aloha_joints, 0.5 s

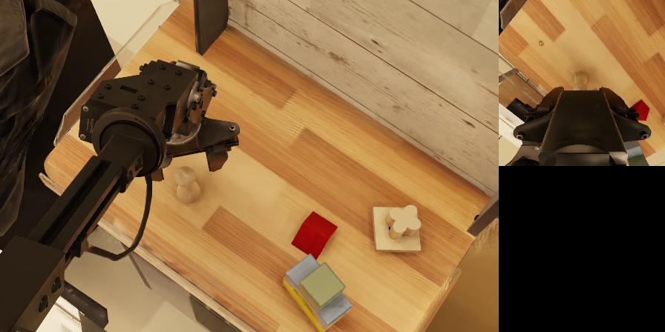R joints 18 -2 37 2 54 -31, 236 82 85, 1 1 -100, 74 -67 0, 44. Camera 74 -109 767, 27 19 -94, 59 -81 0
[0.311, -0.033, 0.643, 0.040, 0.946, -0.546, 0.79]

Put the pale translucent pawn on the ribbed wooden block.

[0.315, -0.032, 0.651, 0.032, 0.948, -0.533, 0.79]
